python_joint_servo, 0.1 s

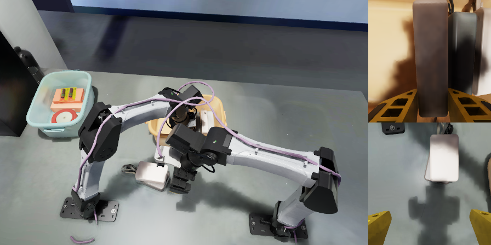R joints 72 94 85 -57 -7 -13, 102 34 177, 1 42 -91, 100 -6 -1, 93. L joints -45 117 96 -49 -4 -51, 341 17 90, 29 -18 -94, 8 -97 21, 31. Camera -177 5 863, 57 2 -82, 8 -100 3
right.servo_j([1.253, 1.644, 1.479, -0.989, -0.120, -0.229])
right.gripper.move(0.093)
left.servo_j([-0.780, 2.044, 1.671, -0.859, -0.069, -0.882])
left.gripper.move(0.031)

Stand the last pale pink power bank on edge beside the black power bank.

right.servo_j([1.257, 1.638, 1.451, -1.023, -0.100, -0.232])
right.gripper.move(0.092)
left.servo_j([-0.785, 2.069, 1.681, -0.846, -0.075, -0.886])
left.gripper.move(0.000)
